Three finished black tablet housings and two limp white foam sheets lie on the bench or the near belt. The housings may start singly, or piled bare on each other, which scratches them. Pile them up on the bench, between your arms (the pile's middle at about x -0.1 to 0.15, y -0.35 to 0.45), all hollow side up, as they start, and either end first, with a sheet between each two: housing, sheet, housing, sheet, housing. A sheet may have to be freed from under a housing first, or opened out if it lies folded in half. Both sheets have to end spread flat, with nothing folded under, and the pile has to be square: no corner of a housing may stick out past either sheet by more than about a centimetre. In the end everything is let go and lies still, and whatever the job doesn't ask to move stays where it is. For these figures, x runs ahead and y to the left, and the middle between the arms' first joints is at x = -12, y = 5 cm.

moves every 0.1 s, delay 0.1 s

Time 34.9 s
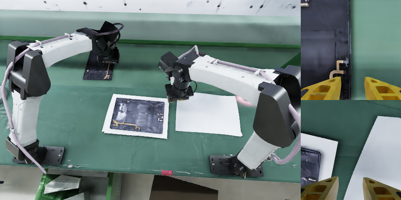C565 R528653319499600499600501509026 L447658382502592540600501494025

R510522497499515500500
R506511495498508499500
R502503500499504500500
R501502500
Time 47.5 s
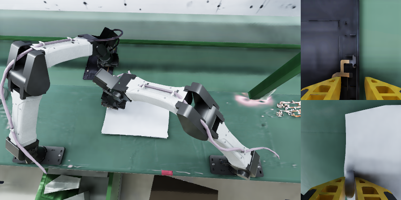C565 R448659316451587504586549490008 L445665381501592539600501495025

L501504502
L500504501
L500504501
L500504501
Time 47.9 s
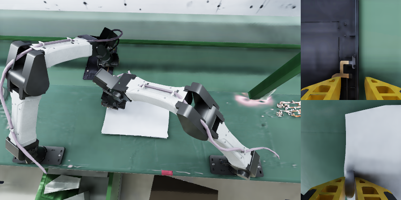C565 R448659316451587504586549490008 L445665381502592540600501495026

L500504501
L500504501
L500504501
L500504501
R500500500500500500514 L500504501
R501500500500500500514 L500504501
R501500500499500500510 L500504501
L500504501
L500504501
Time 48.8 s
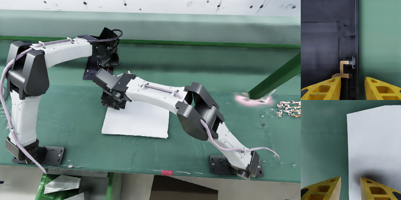C565 R448659316451587504586549490020 L445665381502592540600501495026

L500504501
L500504501
L500504501
R500485499 L500504501
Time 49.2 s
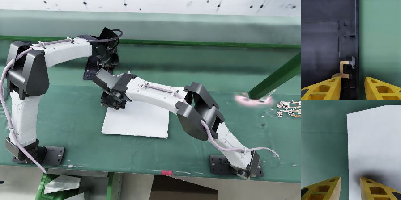C565 R448659316451587504586549490020 L445665382502592540600501495026

R500470499 L500504501
R511462499501498499500 L500504501
R523461498502496498500 L500504501
R546471495503492495500 L500504501
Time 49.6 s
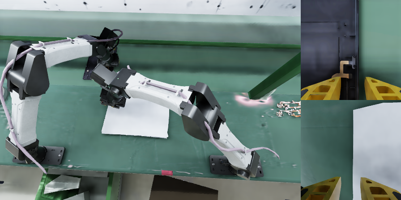C565 R451649314453588503588547491020 L445665382502592540600501495026

R566484495504490492500 L500504501
R580498494504488489500 L500504501
R582504492504487487500 L500504501
R581505491505485487500 L500504501
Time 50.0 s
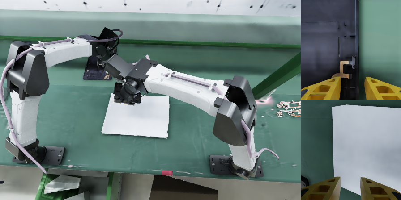C565 R470642312458591502591542499020 L445665382502592540600501495026

R580504490506484487500 L500504501
R581503491507484487500 L500504501
R582503492507484487500 L500504501
R583504492508484487500 L500504501
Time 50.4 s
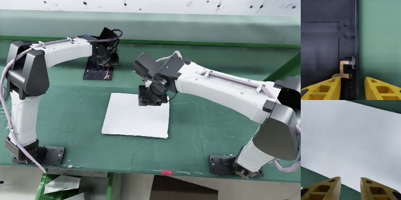C565 R499638308469595502594531515020 L445665382502592540600501495026

R584505492508483487500 L500504501
R584506491508483487500 L500504501
R583506491508482486500 L499504500
R582506490508482486500 L499504500
